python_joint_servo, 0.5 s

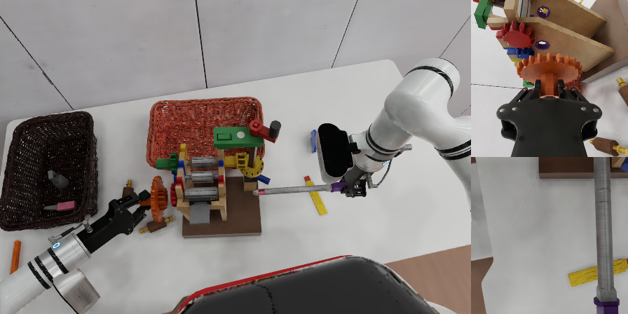R joints 37 97 -94 -94 -134 -117 133, 311 -247 147, 0 0 -100, 99 -14 0, 12. L joints -22 -79 165 48 -29 67 46, 364 176 156, 53 -82 -22, -32 5 -95, 25. Camera 112 38 792, 44 -10 -89, -21 -98 0
right.servo_j([0.649, 1.699, -1.635, -1.644, -2.337, -2.034, 2.320])
right.gripper.move(0.012)
left.servo_j([-0.384, -1.387, 2.881, 0.839, -0.510, 1.164, 0.811])
left.gripper.move(0.025)

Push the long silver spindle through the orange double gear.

right.servo_j([0.752, 1.695, -1.712, -1.660, -2.256, -2.044, 2.498])
right.gripper.move(0.000)
left.gripper.move(0.000)
